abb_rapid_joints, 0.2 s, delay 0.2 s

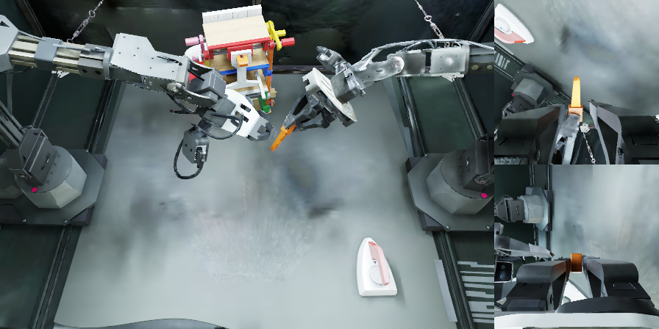R joints -16 -20 38 37 27 42, 36 -70 230, -9 77 -63, 8 -62 -78, 11. L joints -2 0 9 12 43 128, 10 -22 245, 11 -61 -79, 75 57 -34, 26. Camera -428 0 810, 54 2 -84, 2 -100 -1
T_ROB_R: MoveAbsJ [-15.6,-20.2,38.4,37.3,27.2,41.6], vmax, fine, tool0;
T_ROB_R: g_MoveTo 11.2;
T_ROB_L: MoveAbsJ [-2.2,0.5,9.3,11.5,43.4,127.6], vmax, fine, tool0;
T_ROB_L: g_MoveTo 26.1;

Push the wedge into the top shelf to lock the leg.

T_ROB_R: MoveAbsJ [-14.6,-16.3,24.3,14.0,37.7,60.7], vmax, fine, tool0;
T_ROB_R: g_MoveTo 0.0;
T_ROB_L: MoveAbsJ [6.5,-13.8,20.7,-8.7,40.3,126.8], vmax, fine, tool0;
T_ROB_L: g_MoveTo 27.1;
